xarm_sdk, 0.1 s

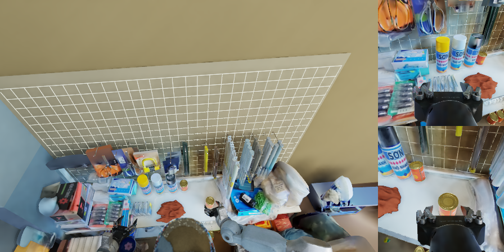R 454 -156 54, 75 19 -63, 26 -96 2, 75. L 370 314 171, 82 -21 -54, -26 -96 -2, 80. Camera -55 -17 1283, 70 -3 -71, -8 -100 -3
right.set_servo_cartesian([454.4, -155.5, 54.2, 178.6, -50.8, 16.3])
right.set_gripper_position(617)
left.set_servo_cartesian([369.5, 314.2, 170.5, -177.4, -57.2, -17.4])
left.set_gripper_position(653)

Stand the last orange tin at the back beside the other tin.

right.set_servo_cartesian([462.5, -156.4, 49.1, 178.2, -50.7, 16.4])
right.set_gripper_position(621)
left.set_servo_cartesian([369.6, 314.1, 170.6, -177.3, -57.2, -17.5])
left.set_gripper_position(654)
